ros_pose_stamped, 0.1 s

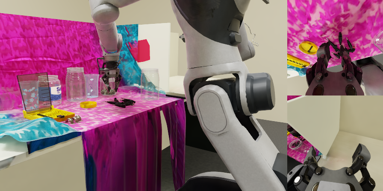R 351 -452 340, 89 37 -28, 37 -93 -3, 121. L 434 104 64, 0 1 -100, -55 -84 -1, 27. Camera -429 1017 274, 58 -79 -19, -81 -59 0
right_pose: {position: {x: 0.3512, y: -0.4525, z: 0.3397}, orientation: {x: -0.786, y: -0.142, z: -0.588, w: 0.126}}
right_gripper: {position: 0.1206}
left_pose: {position: {x: 0.4343, y: 0.1044, z: 0.0641}, orientation: {x: -0.958, y: 0.286, z: 0.003, w: 0.004}}
left_gripper: {position: 0.0267}

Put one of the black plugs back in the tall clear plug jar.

left_pose: {position: {x: 0.4326, y: 0.0955, z: 0.0642}, orientation: {x: -0.965, y: 0.264, z: 0.001, w: 0.000}}
left_gripper: {position: 0.0279}
